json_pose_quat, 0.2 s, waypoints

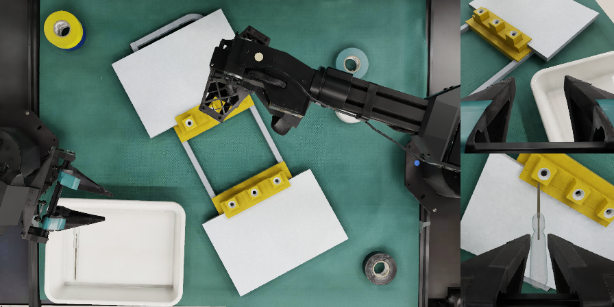R 146 9 179, 1 3 -100, -86 50 0, 10. L -75 230 196, -28 -88 -37, -95 31 -1, 40. Camera 33 20 884, -2 -2 -100, 2 -100 2
{"right": {"position": [0.146, 0.009, 0.179], "rotation": [0.011, -0.499, 0.867, 0.008], "gripper": 0.010}, "left": {"position": [-0.075, 0.230, 0.196], "rotation": [0.451, 0.486, -0.671, 0.332], "gripper": 0.040}}

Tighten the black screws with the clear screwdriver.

{"right": {"position": [0.139, 0.010, 0.161], "rotation": [-0.003, -0.503, 0.864, 0.001], "gripper": 0.000}, "left": {"rotation": [0.451, 0.487, -0.670, 0.333]}}
